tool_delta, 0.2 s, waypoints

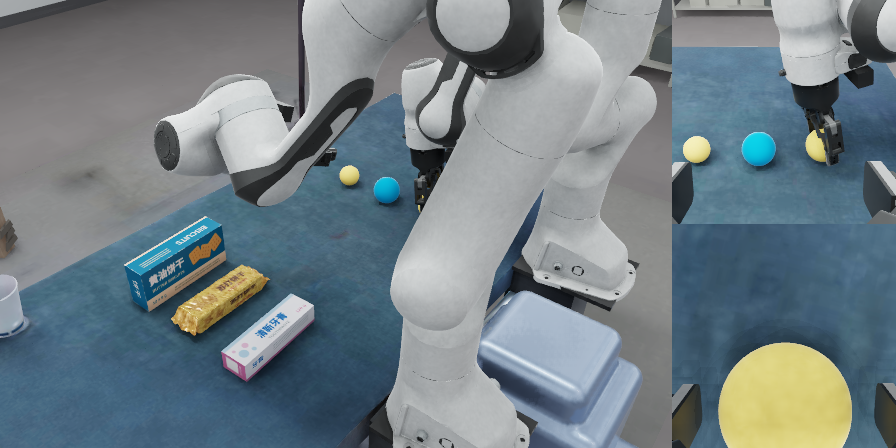R 217 806 1199, 14 98 -10, -41 -4 -91, 85. L -43 545 1000, 58 39 71, 78 -1 -63, 85. Camera 836, 0 58 81, 100 0 0

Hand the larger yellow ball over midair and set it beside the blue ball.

R498500499500500501501 L500500500500500501499
